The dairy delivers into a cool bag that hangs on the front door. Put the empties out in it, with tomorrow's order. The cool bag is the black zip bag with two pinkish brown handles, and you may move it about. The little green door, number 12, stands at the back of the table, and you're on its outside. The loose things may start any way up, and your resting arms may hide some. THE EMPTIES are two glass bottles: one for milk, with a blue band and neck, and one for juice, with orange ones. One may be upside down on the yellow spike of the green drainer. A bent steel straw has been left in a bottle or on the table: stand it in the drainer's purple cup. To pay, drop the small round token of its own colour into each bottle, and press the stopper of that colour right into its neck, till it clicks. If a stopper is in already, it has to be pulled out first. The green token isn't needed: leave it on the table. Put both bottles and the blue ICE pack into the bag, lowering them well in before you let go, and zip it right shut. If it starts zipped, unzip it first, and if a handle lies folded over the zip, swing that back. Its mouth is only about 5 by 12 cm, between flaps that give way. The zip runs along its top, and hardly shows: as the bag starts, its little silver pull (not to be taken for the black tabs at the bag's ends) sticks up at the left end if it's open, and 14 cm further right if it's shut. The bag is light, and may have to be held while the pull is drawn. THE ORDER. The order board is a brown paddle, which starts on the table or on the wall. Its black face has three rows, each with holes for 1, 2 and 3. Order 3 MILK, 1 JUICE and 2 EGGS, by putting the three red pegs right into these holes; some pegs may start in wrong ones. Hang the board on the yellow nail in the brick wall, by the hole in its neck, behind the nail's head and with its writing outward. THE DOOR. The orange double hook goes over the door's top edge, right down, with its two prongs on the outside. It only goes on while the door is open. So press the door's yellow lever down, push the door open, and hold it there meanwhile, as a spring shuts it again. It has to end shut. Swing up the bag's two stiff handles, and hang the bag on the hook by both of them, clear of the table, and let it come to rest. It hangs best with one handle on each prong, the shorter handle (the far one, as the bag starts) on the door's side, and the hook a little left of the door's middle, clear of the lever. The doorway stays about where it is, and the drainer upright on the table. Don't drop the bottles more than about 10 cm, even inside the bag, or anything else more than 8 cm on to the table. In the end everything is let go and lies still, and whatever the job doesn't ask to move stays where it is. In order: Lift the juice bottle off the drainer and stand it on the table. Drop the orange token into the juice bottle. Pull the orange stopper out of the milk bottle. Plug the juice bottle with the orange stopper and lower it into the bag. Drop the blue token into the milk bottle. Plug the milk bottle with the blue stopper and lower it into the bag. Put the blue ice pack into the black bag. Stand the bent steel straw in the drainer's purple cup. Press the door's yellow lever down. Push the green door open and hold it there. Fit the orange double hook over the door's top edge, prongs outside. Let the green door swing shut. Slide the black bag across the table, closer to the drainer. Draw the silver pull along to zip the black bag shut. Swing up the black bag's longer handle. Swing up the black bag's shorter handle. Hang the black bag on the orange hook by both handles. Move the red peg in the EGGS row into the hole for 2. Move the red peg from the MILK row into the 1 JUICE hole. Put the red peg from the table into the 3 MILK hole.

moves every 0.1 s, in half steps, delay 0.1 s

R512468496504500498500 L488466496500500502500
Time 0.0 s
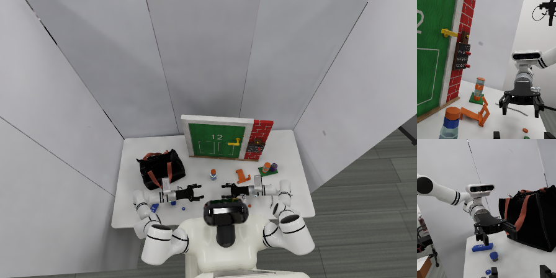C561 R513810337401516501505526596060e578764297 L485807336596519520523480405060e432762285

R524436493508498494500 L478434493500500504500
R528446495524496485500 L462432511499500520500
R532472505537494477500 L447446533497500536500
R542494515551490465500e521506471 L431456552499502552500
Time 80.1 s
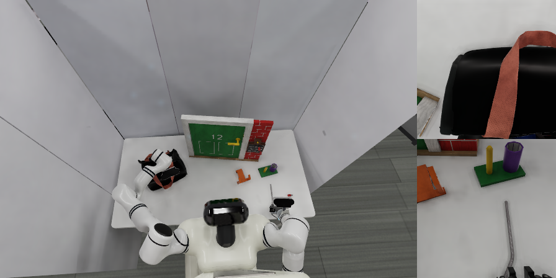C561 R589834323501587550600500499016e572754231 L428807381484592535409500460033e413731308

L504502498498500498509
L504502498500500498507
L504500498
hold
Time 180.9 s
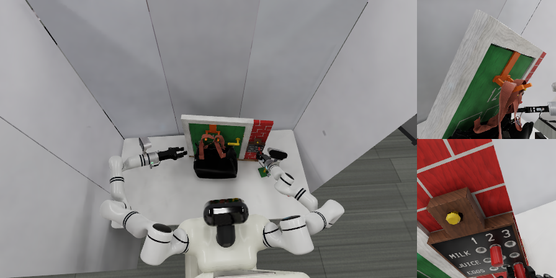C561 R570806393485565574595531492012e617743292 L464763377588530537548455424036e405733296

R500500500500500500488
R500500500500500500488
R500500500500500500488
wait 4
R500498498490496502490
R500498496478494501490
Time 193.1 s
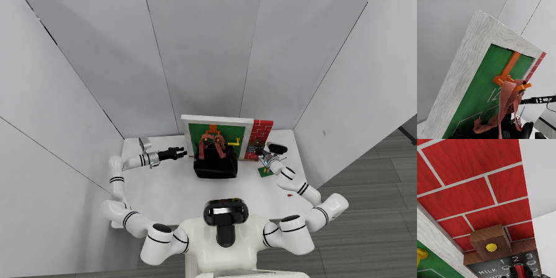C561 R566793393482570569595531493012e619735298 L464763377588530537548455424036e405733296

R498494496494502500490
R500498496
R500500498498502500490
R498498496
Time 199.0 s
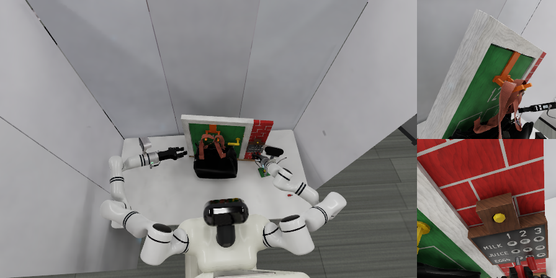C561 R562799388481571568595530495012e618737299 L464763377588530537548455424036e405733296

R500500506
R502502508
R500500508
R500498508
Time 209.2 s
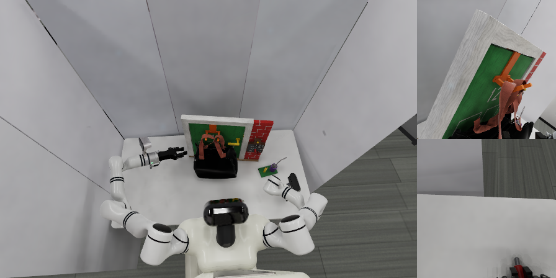C561 R614841340550586507514500401011e608748300 L464763377588530537548455424036e405733296

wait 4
R494466504500496502490
R490430510502492502490
R477404533506474506490
R459398551508458510490
R448398563510450512490
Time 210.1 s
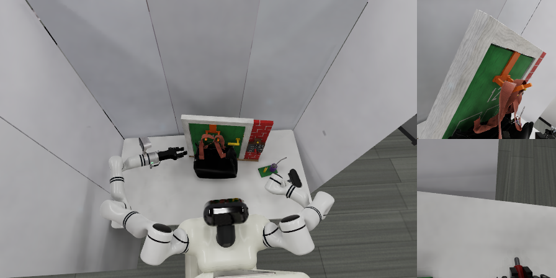C561 R607825345542589518532504405011e613741300 L464763377588530537548455424036e405733296

R444400567512446510490
R438404572516444508490
R432408574518440508490
R426418578522436505490
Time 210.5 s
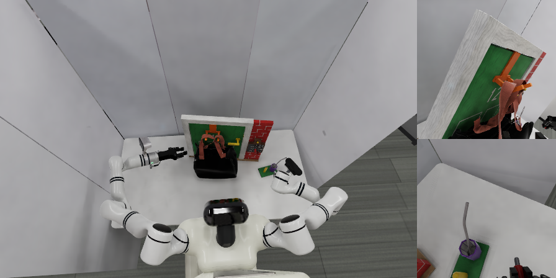C561 R593806359523589540568515428011e620730301 L464763377588530537548455424036e405733296

R424424582526436503490
R424442578528440501490
R432454574528444499490
R444474557524454497490
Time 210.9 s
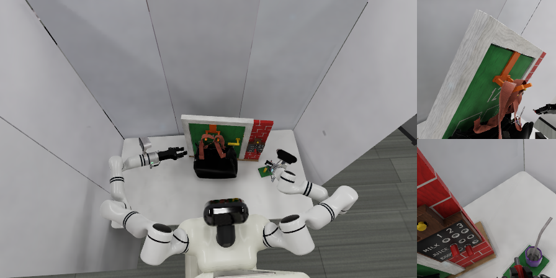C561 R577793375499579562592525470011e624723300 L464763377588530537548455424036e405733296

R455482551522462497490
R471494545514476498490
R485496546508486500490
R493498528504494500490
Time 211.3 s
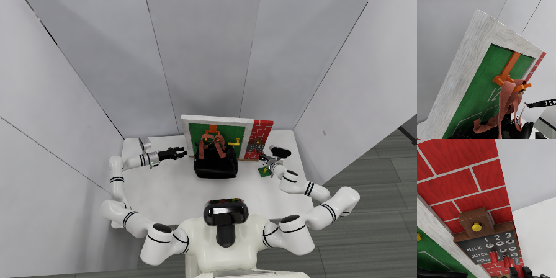C561 R570791386487571569596526491011e624722299 L464763377588530537548455424036e405733296

R496500508
hold
hold
hold
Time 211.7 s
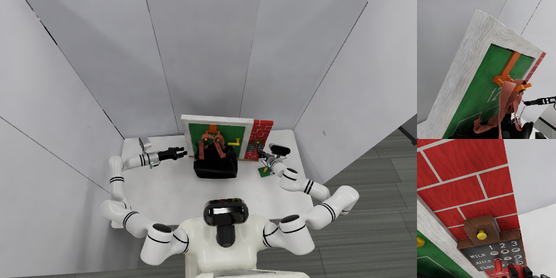C561 R570791387486571569596526492011e624722300 L464763377588530537548455424036e405733296

R502504506
R502504512
R500502510
R498500508
R500500508
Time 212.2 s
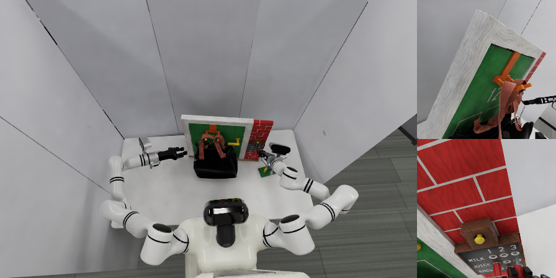C561 R570791388487571569596526492011e624722301 L464763377588530537548455424036e405733296

R500498508
R498500508
R500500506
R500500504
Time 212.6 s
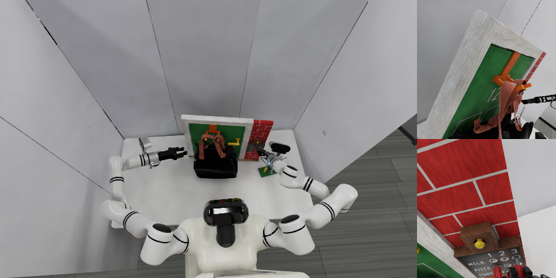C561 R570791390487571569596526492011e623722302 L464763377588530537548455424036e405733296

R500502504
R500502504
R498500506
R500500506
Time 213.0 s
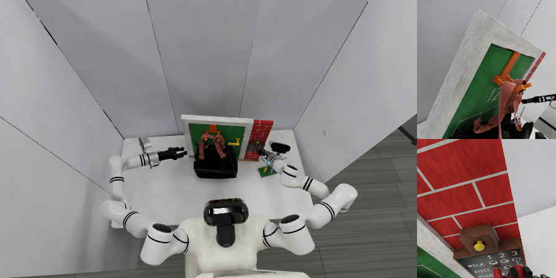C561 R571791391487571569596526492011e623722302 L464763377588530537548455424036e405733296

hold
hold
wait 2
R500500506
R500498510
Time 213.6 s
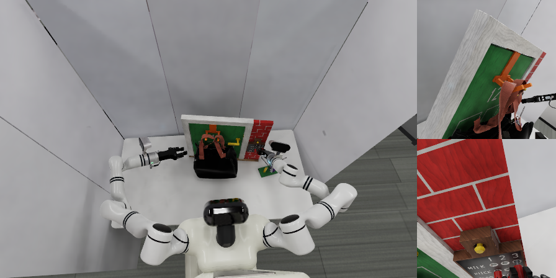C561 R571791392486571569596526492011e623722303 L464763377588530537548455424036e405733296

R500498512
R500498508
hold
hold
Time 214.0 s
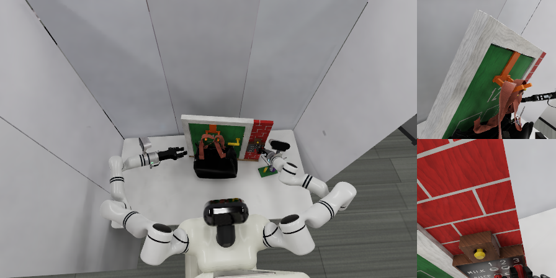C561 R571791393487571569596526492011e622721304 L464763377588530537548455424036e405733296

hold
R500498502500500498514
R500498502500500498509
R500498502502500500507
hold
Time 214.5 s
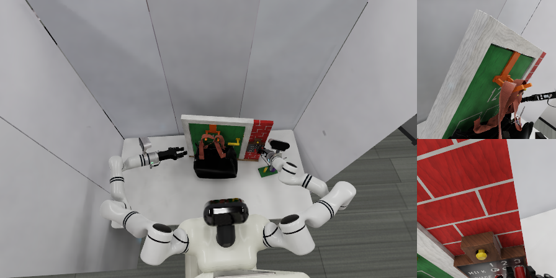C561 R571791393487571569596526492020e622721304 L464763377588530537548455424036e405733296

hold
hold
hold
hold
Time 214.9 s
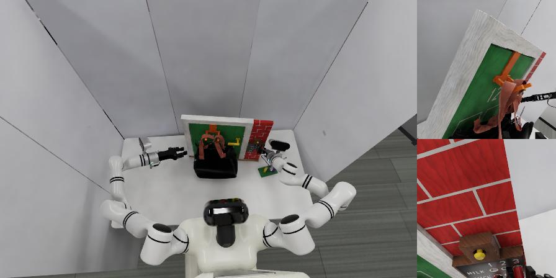C561 R571791393487571569596526492020e622721303 L464763377588530537548455424036e405733296

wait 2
R499498478
R497498456
R495518458
R495536472
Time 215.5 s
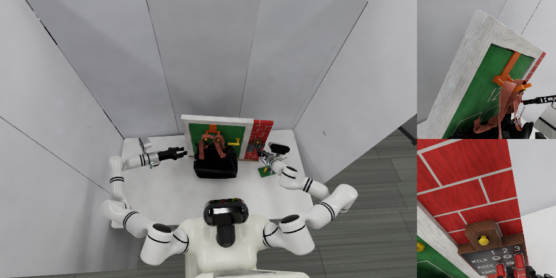C561 R570791388487570570596526492020e623724301 L464763377588530537548455424036e405733296

R486550484498500500480
R484548494498500500480
R488538500498500500490
R490530498
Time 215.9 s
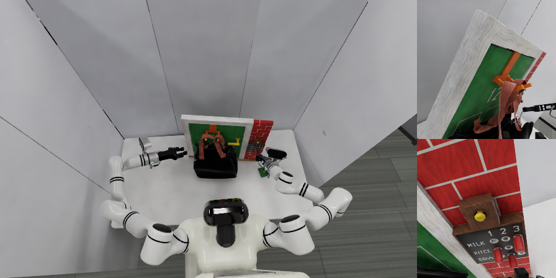C561 R567800386487571569596526492000e621730300 L464763377588530537548455424036e405733296

R496520500
R496518498
R496516500
R496518498e492524490
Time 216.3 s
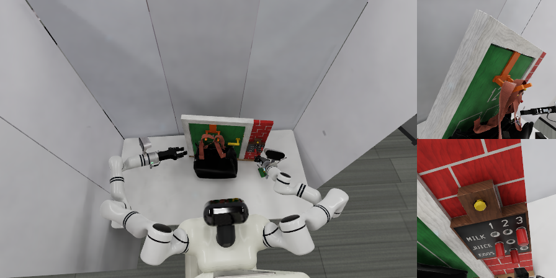C561 R566803386487571569596526492000e620733299 L464763377588530537548455424036e405733296

R496516498e492524488
R496516498
R498514500
R498512500
